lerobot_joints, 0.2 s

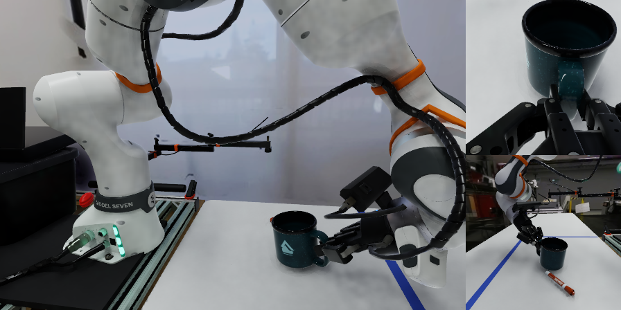R joints -37 43 27 -106 4 100 25, 434 -12 67, -61 47 -64, 60 80 1, 24. Camera 323 -492 418, -15 94 -30, 99 15 -3
{"j1.pos": -37.1, "j2.pos": 42.6, "j3.pos": 26.5, "j4.pos": -105.9, "j5.pos": 4.1, "j6.pos": 100.1, "j7.pos": 24.5, "grip.pos": 27}

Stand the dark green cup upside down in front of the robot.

{"j1.pos": -39.8, "j2.pos": 31.0, "j3.pos": 29.7, "j4.pos": -115.4, "j5.pos": 7.9, "j6.pos": 97.6, "j7.pos": 24.9, "grip.pos": 0}
